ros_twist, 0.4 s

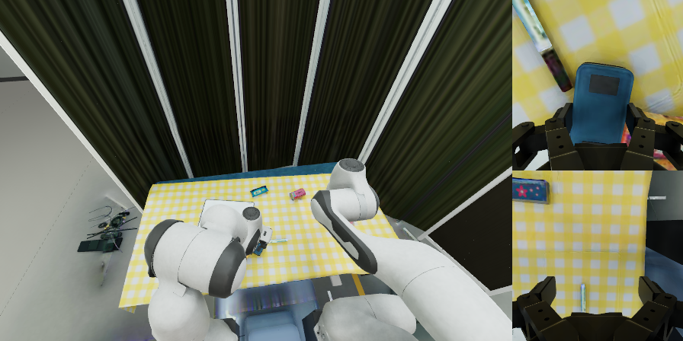R 337 -246 301, 0 -2 -100, -100 -1 0, 85. L 361 64 32, 0 0 -100, -90 43 0, 52. Camera -47 64 1071, 66 -4 -75, -8 -100 -2

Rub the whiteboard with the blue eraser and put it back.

right_twist: {linear: {x: 0.000, y: 0.000, z: 0.000}, angular: {x: 0.00, y: 0.00, z: 0.00}}
right_gripper: {position: 0.085}
left_twist: {linear: {x: 0.122, y: 0.049, z: 0.048}, angular: {x: 0.00, y: -0.01, z: 0.17}}
left_gripper: {position: 0.012}
